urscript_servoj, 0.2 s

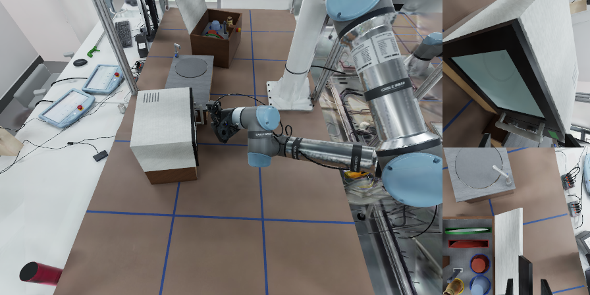R joints 86 -37 86 -133 135 -72, 709 -462 499, 0 0 -100, 97 -23 0, 36. L joints -55 -69 -113 -175 -103 237, 452 493 316, 66 -49 -58, 46 -34 82, 87. Camera 380 1125 1014, 2 -57 -82, -100 -4 0
servoj([1.4983, -0.6514, 1.4937, -2.3209, 2.3479, -1.2491]) # right
rq_move(149) # right
servoj([-0.9662, -1.2013, -1.9778, -3.0545, -1.7904, 4.1334]) # left
rq_move(2) # left

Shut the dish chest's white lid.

servoj([1.4707, -0.7199, 1.6353, -2.3017, 2.3052, -1.1663]) # right
rq_move(178) # right
rq_move(1) # left
